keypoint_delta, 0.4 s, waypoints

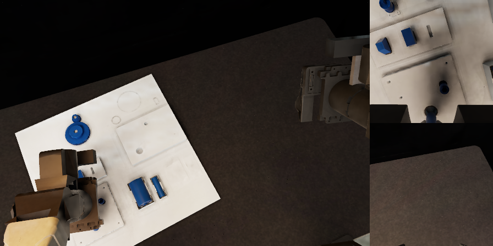R 269 557 266, -9 72 68, 99 0 12, 73. L -193 706 49, -2 98 17, 99 0 15, 13. Camera 756, 1 93 37, 100 -1 0

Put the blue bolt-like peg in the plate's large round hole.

R500500500500500500500500500 L499502515485499506510499510
